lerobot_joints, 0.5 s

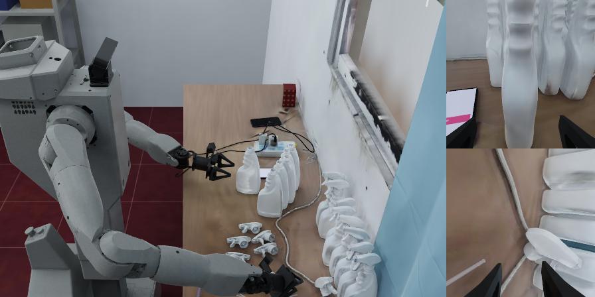R joints -62 -60 88 71 7 14 7, 754 -391 52, 74 41 -54, 52 16 84, 36. L joints -10 43 -27 -118 34 1 -27, 526 178 96, 98 -20 -10, -20 -98 0, 74. Torso joints -370. Base. Camera 539 -1579 1404, -2 83 -56, 100 2 0
{"right_j1.pos": -61.8, "right_j2.pos": -60.2, "right_j3.pos": 88.0, "right_j4.pos": 71.3, "right_j5.pos": 7.3, "right_j6.pos": 14.1, "right_j7.pos": 7.2, "right_grip.pos": 40, "left_j1.pos": -9.6, "left_j2.pos": 42.7, "left_j3.pos": -27.5, "left_j4.pos": -118.4, "left_j5.pos": 33.7, "left_j6.pos": 1.5, "left_j7.pos": -26.9, "left_grip.pos": 82, "t1.pos": -370.0, "forward.pos": 0.0, "left.pos": 0.0, "turn_left.pos": 0.0}

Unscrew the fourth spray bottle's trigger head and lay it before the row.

{"right_j1.pos": -61.4, "right_j2.pos": -62.1, "right_j3.pos": 81.6, "right_j4.pos": 79.0, "right_j5.pos": -2.4, "right_j6.pos": 4.4, "right_j7.pos": 13.9, "right_grip.pos": 39, "left_j1.pos": -13.0, "left_j2.pos": 43.7, "left_j3.pos": -29.6, "left_j4.pos": -123.4, "left_j5.pos": 30.4, "left_j6.pos": 0.9, "left_j7.pos": -28.6, "left_grip.pos": 84, "t1.pos": -370.0, "forward.pos": 0.0, "left.pos": 0.0, "turn_left.pos": 0.0}
